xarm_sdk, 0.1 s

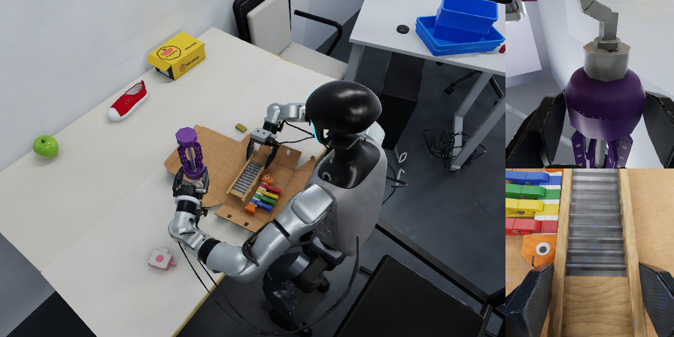R 278 -34 45, -16 75 -65, 98 20 -1, 62. L 325 184 196, 55 -83 10, 83 55 -2, 57. Camera -145 516 958, 37 -46 -81, -78 -63 0
right.set_servo_cartesian([278.0, -34.4, 45.1, -179.0, -49.7, 100.7])
right.set_gripper_position(656)
left.set_servo_cartesian([325.2, 183.7, 195.7, -13.2, 84.3, -69.4])
left.set_gripper_position(606)

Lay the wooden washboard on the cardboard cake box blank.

right.set_servo_cartesian([278.0, -34.2, 44.5, -179.1, -50.0, 100.8])
right.set_gripper_position(474)
left.set_servo_cartesian([325.0, 183.5, 195.6, -13.2, 84.2, -69.4])
left.set_gripper_position(420)
